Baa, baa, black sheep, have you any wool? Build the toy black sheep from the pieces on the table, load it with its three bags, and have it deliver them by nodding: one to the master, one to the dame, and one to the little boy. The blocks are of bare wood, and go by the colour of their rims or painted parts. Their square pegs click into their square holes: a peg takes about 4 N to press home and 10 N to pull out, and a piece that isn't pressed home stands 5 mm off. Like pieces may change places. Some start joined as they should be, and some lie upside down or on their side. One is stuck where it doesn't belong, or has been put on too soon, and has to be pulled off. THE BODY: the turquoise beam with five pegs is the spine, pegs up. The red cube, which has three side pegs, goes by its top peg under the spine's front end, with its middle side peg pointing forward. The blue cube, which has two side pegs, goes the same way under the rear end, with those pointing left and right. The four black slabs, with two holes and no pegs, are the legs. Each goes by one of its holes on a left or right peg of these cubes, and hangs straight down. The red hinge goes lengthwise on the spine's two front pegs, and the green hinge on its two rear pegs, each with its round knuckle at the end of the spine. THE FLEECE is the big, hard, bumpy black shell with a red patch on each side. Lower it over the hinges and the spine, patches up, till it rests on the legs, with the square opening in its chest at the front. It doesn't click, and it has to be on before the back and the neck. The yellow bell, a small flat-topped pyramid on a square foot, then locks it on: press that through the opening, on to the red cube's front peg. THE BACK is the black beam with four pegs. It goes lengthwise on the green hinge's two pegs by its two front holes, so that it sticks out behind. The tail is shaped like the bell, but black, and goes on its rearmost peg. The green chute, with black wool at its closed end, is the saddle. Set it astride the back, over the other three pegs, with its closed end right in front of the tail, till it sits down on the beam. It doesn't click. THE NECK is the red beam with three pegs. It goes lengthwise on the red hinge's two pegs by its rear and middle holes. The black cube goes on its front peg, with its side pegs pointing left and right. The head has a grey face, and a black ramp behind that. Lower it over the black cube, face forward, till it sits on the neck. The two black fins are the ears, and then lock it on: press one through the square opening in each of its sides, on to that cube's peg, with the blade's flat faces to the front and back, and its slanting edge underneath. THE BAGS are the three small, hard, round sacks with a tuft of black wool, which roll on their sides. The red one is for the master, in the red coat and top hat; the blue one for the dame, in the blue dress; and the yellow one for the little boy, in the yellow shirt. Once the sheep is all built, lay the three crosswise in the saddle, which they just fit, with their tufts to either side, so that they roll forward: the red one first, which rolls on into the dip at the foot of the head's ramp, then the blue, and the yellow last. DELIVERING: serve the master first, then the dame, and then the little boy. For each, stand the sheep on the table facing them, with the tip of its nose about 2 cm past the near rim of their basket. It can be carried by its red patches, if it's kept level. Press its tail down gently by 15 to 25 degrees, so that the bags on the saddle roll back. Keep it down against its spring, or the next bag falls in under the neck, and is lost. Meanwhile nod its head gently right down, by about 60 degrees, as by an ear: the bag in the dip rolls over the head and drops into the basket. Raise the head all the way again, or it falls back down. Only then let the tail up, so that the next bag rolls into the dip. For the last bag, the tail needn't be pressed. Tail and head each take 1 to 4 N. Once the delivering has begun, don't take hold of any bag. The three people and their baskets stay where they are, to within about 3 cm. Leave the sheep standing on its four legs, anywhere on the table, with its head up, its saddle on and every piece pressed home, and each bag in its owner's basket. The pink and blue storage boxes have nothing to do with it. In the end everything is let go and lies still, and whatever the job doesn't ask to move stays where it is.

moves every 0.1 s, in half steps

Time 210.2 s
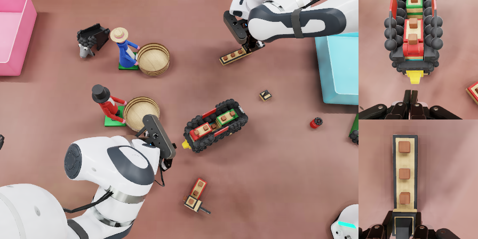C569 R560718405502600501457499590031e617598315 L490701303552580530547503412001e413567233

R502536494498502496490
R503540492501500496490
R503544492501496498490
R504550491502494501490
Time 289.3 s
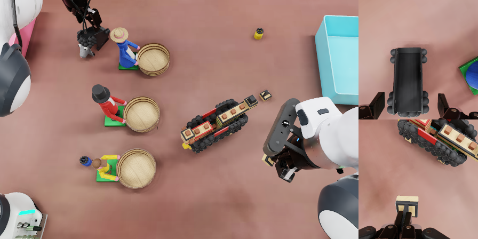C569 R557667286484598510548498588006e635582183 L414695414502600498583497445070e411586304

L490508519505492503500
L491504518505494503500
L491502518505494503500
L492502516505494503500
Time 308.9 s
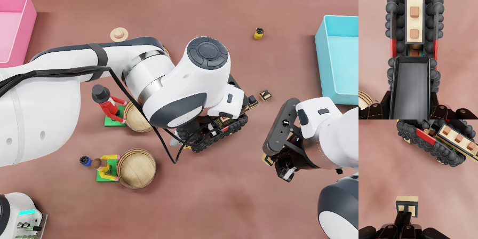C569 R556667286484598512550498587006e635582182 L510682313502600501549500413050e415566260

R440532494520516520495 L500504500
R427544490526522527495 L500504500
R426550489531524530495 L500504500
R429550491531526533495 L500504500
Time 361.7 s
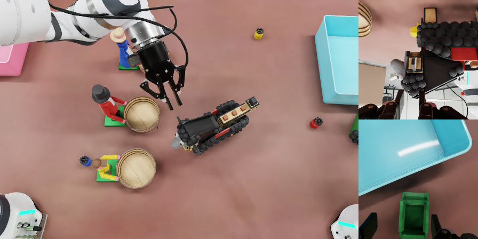C569 R652700332505599510588500453071e646555242 L494670324539552425589500546020e406573294

R519514479501504498500
R514512483
R508510484
R503510485
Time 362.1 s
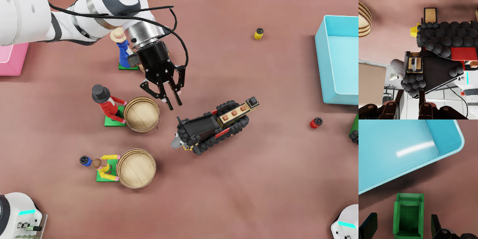C569 R654700331505599510587500451071e645555242 L494670324539552425589500546020e406573294

R503508485
R503508485
R503508485
R502508487
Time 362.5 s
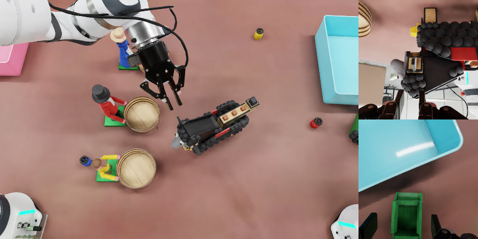C569 R654701330506599510588500452071e645555242 L494670324539552425589500546020e406573294

R498506492
R498502496
hold
hold
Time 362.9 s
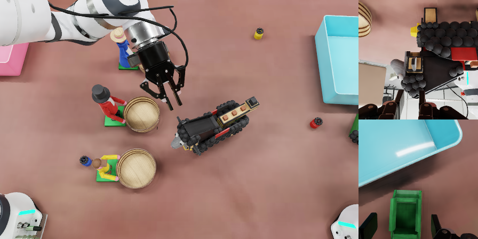C569 R654702329506599510587500452071e645555242 L494670324539552425589500546020e406573294

hold
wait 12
R501500506499500497500 L504500505506500499500
R501504510499502494500 L507498507511502495500
R503520509 L517494514524502489500
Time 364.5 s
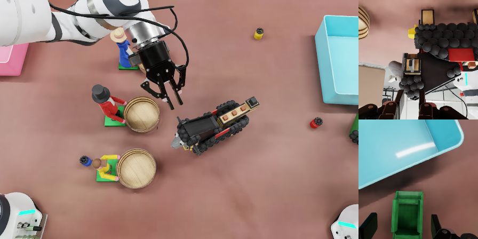C569 R653701330507599511587500451071e645554243 L495670325540554426589498546020e406573293

R506536509 L524490518532504485500
R513552506 L529484522541504482540
R514562504 L528480523547504480540
R514566504 L526480522549506480540
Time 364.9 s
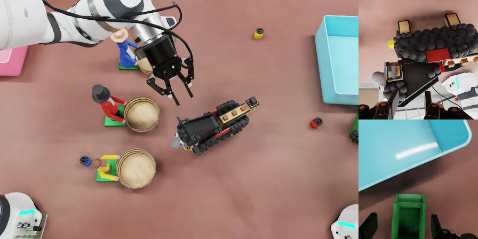C569 R653706331507599512587499451071e643554250 L501669329546564438588480544042e405569289

R514566507 L523480523549506480539
R513556509 L523482523549506480526
R514548507 L523484523549506480512
R516536506 L525484524548506479500
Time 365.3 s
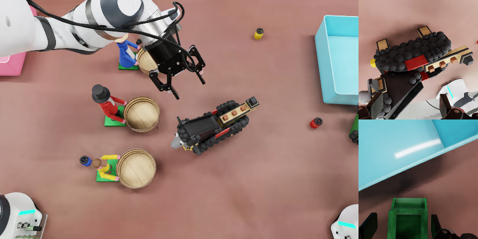C569 R653713332507599511587499450071e639556262 L506667334552573455585460534074e403565283

R515526503 L529484522548506479500
R512518503 L532482521548506479500
R508512503 L534480520548508479500
R508510503 L536480519548508479500
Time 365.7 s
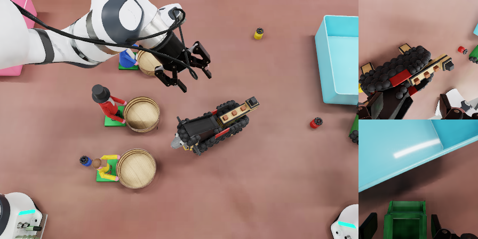C569 R654714332508599510587498450071e638556265 L511666338559576474581444520074e401562278

R509510501 L537478520547508476500
R509510501498498499493 L536478522547506476500
R507510500498498499493 L536478522549508477500
R504508501498498499493 L539478521548508479500
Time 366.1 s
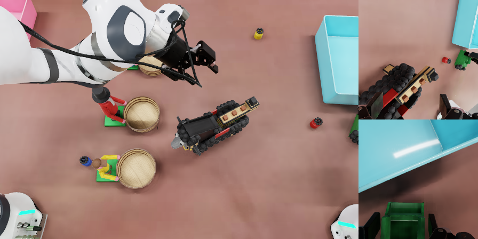C569 R655715332508599510587498451064e637557267 L516665343568573492574432503074e401561276

R502504501 L542476520548508479500
R502502501500500500460 L543476522548508479500
R500498500502502501460 L545476523549508477500
R500498500502500501460 L547478524548508479500
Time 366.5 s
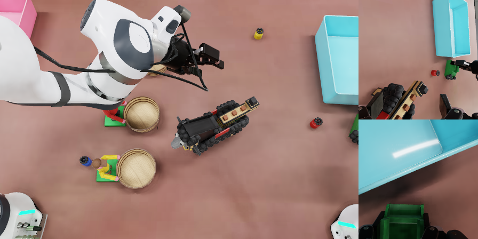C569 R655716332508599510587497451049e636557268 L520662346576565508565426483074e402561274

R498498499500500500460 L551482529549508480500
R498498499500500500460 L559482534549508477500
R499498497500500500460 L566482541549506477500
R499488497 L569482544550506478500
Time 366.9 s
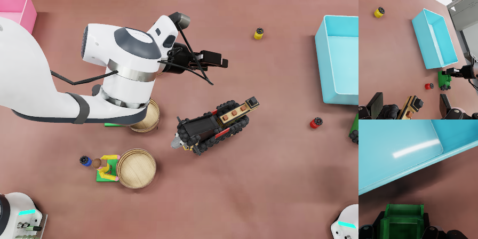C569 R655716332508599510587497452049e636557268 L524660349582553521556426463074e404562275

R499478497 L572482547550506478500
R500448500498504503490 L570480546550506478500
R497418501493508507490 L572476547550508475500
R495418504494508508490 L560478540538506479500e529526524
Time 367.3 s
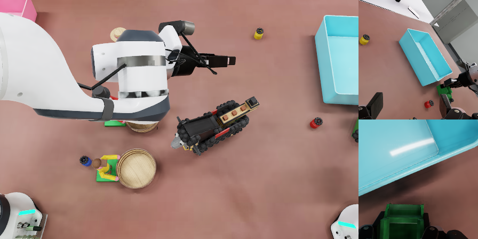C569 R656712332509599507587495451049e638556263 L530659353587539530549433445074e408565276

R494402513492510512490 L553480535534506482500
R494396516488512514490 L552478534531506482500
R498392518483514515490 L551474536532506480500
R495410518487512513490 L543476536525504483500
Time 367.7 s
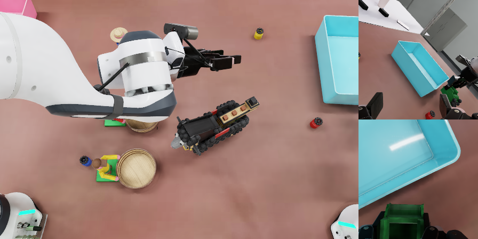C569 R656700335504600500584496446050e644554250 L534658356590529533544439435074e410567278

R494410520486512514490 L542478535525504483500
R495410518485512516490 L543478533527504482500
R497402519482514517490 L547478531529504481500
R499416516486510514490 L542482528524504485500
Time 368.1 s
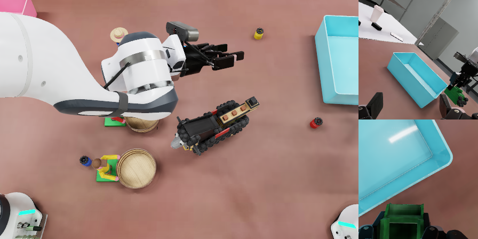C569 R656688338498600491581496441050e645554246 L536657359591520535540444427074e412568279

R498410513484510513490 L539486524520504487500
R497406508482512517490 L537484520517502489500
R496394507479514517490 L537480520515502488500
R498410506483510515490 L535480516512502489500
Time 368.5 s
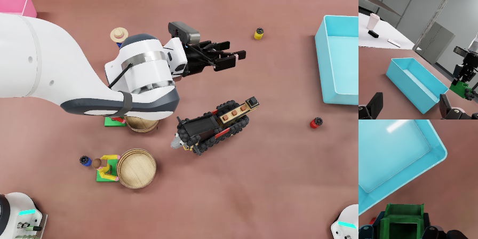C569 R655676340491598483577496437050e645555246 L538657360592516536539448424074e413570280

R497408505484510513490 L532482514509502489500
R492408502481512514490 L527486513508502491500
R490400501477514516490 L527486513507502493500
R493416503482514512490 L526486512506502492500
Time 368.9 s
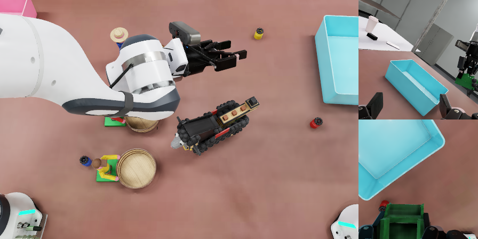C569 R653663341483595475574496433050e645555247 L538656360592514536538449423074e414570280

R488418507481514511490 L526486512506502492500
R477422506477516509490e475498541 L522490510504502493500
R467416507473518511490 L516496508
R475432510477516506490 L508500506
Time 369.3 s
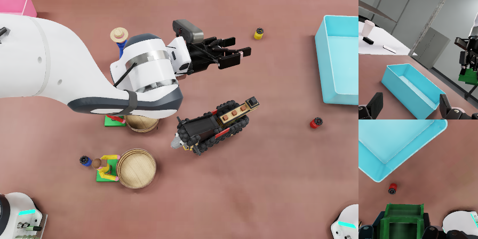C569 R648652341474591469571496430050e644554250 L541655362593511535536450421074e415572281

R466438511477516506490
R456442509474518507490
R441438506473520508490 L497496498
R455448506478516505490 L497496498
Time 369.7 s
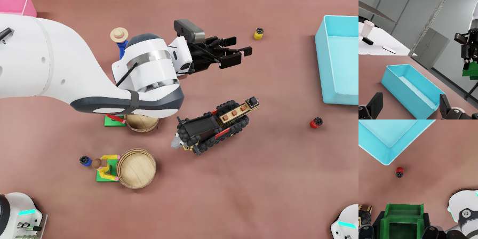C569 R640644343467586462567493426050e641555255 L542655362593510535536450421074e416572281

R447456508477516506490 L497496498
R435462507476518508490 L497496498
R422464506472518510490 L497496498
R439472505477516506490 L497496498
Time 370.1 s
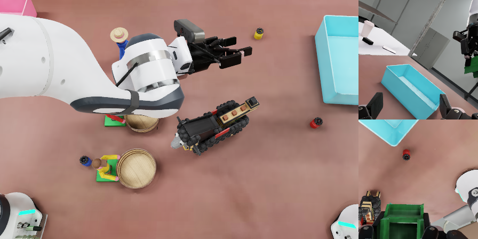C569 R629640344459580456563490423050e638555260 L542655362593510535536450421074e416572281

R437478509475516505490 L497496498
R430480511474516507490 L497496498
R420480512470518509490 L497496498
R437484511475514505490 L497498498
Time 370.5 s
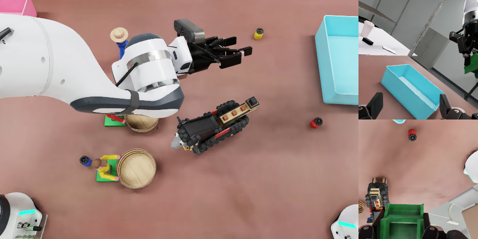C569 R617639345452573451559486420050e635556265 L542655362593510535536450421074e415572281

R438488517475514505490 L497498498e490496508
R432488522474516507490 L497500498e490496508
R423484526472518510490 L497502498
R441486523477514506490 L496502499
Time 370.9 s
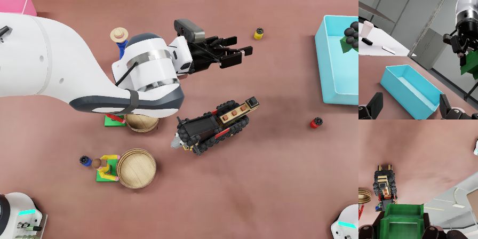C569 R605638348444565448555482418050e631558272 L542655362593510535535449421074e415572282

R440488525475514505490 L496502499
R434486528474514507490 L497502498
R422484530472516510490 L497502498
R440486525476512508490
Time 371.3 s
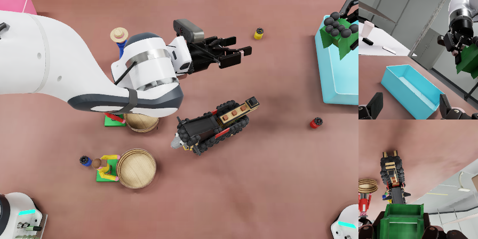C569 R594638352437556446551477417050e627561278 L541655362593510536536449421074e414572282

R440490525474512507490
R436490527474514507490
R426488532470516509490
R445488526477512506490
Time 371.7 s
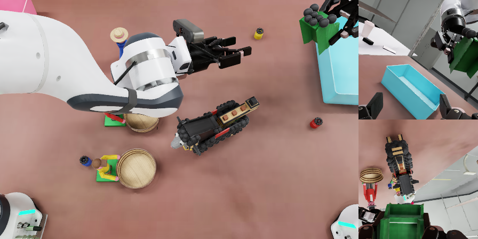C569 R582639356431547445547471416050e623564284 L541655362593510536536449421074e414572282

R442494526476512508490
R438498528473512508490
R429498532471514512490
R445498526476510508490
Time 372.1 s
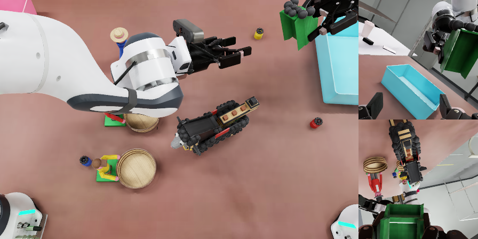C569 R571640360425537446543466417050e620568289 L541655362593510536536449421074e414572282

R449514526476510508490
R451526527473512508490
R445536528471514512490
R463528523475512510490
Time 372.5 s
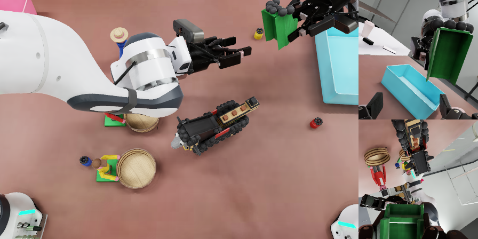C569 R561646363420527447541460418050e616572294 L541655362593510536536449421074e414572282

R480538520476510508490
R493538517478510507490
R500536514478510507490
R502530511481510507490 Le493500510
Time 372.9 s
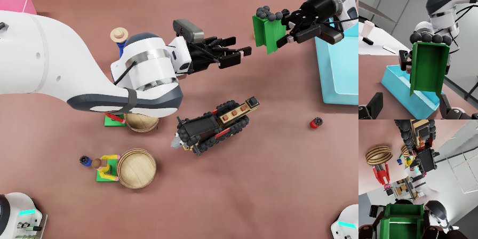C569 R558654365417520449539455419050e615577299 L541655362593510535536450421074e414572282

R502524508483508508490 Le493500510
R504512505486506507490
R503506502488506507490e517510514
R506500502488504507490
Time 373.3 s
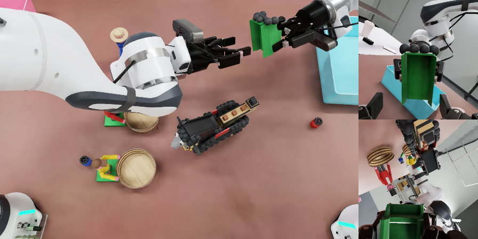C569 R557659365415516450538452421050e614581303 L541655362593510535536450421074e413572284

R506498502488506507490
R507502504489506505490
R505504503489506505490
R503504502489506505490
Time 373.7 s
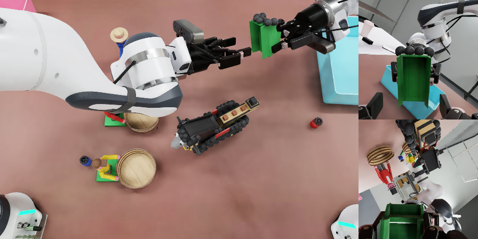C569 R557661366414514451537451421050e615582304 L541655362593510535535450421074e413572284

R504498501492504504490
R506492499493504503490
R507488500495504504490
R507484500495504504490
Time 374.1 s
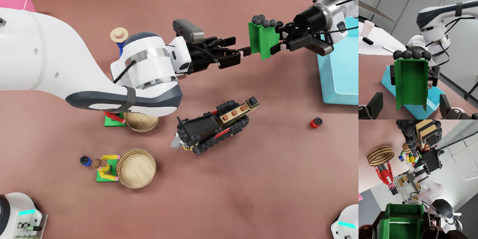C569 R557663366414513451537450422050e615583305 L541655362593510535536450421074e413572284

R507484500495502504490
R507484500495502504490
R507486500
R507486497
R502490497
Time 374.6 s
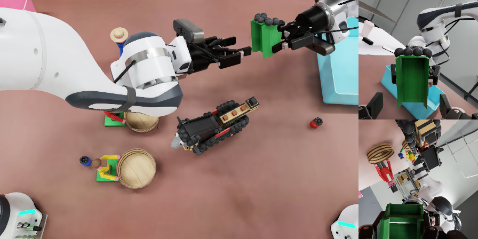C569 R558662366413511452537450422050e616583305 L541655362593510535536450421074e413572284

R499492497
R498494496
R498496496
R499498497
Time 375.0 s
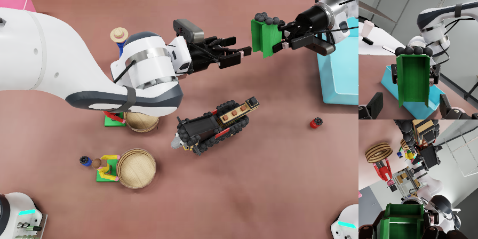C569 R558661366413510451538449423050e616583305 L541655362593510535536450421074e413572284

hold
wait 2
L503496502498500503500
L506492506495500504500
L526494512
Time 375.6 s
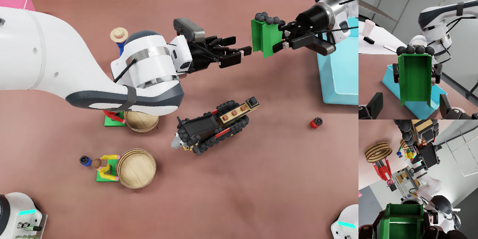C569 R558661366413510452537449423050e616582305 L541654362593512536537450421074e414572284

L539498517
L541504515
L544514517
L544522517
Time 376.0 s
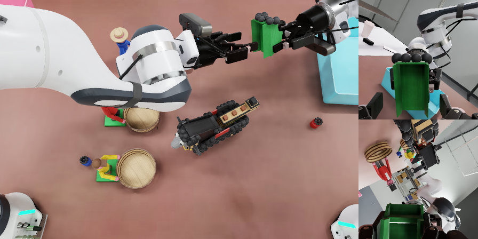C569 R558661366413510452537449423050e616582305 L545652364593512536537451421074e415573284

L542522516
L539520514
L536518512
L533516508
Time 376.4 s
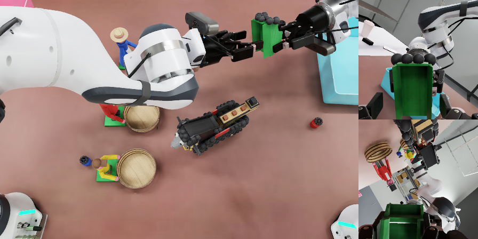C569 R558661366413510452537449423050e616582305 L549654366592512536537451421074e418577286

L533516508
L528514504
L525514502
L522514500
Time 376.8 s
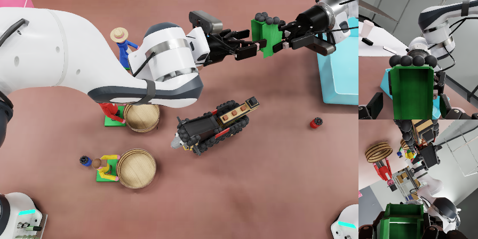C569 R558661366413510452537449422050e616582305 L551654367592512536537451421074e419578287

L517514499
L516514498
L514514497
L514512497
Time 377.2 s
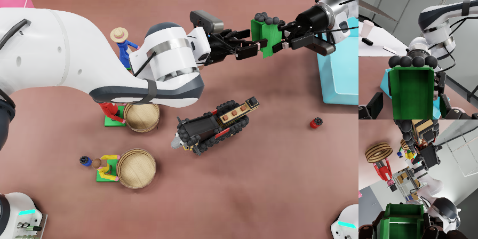C569 R558661366413510452537449422050e616582305 L552654367592512536537450422074e420579287

L514512497496502499493
L514512497496502499493
L510510499497502501494
L503506502
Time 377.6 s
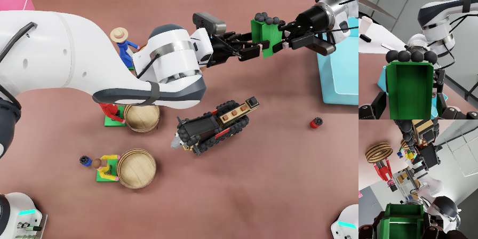C569 R558661366413510452537449422050e616582305 L554656367593513535536448422067e421580287

L499500504500500500460
L498496503500498500460
L497496501500500500460
L497496501500500500460
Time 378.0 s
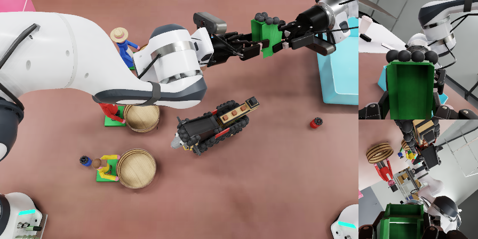C569 R558661366413511452537449422050e616582305 L554656367593513535536448422055e421581287

L497496501500500500460
L497496501500500500460
L497496501
L497496501
L497496501
L497496501
L497496501
L497496501
L497496501
L497496501
L497496501
L497496501
L497496501
L497498501
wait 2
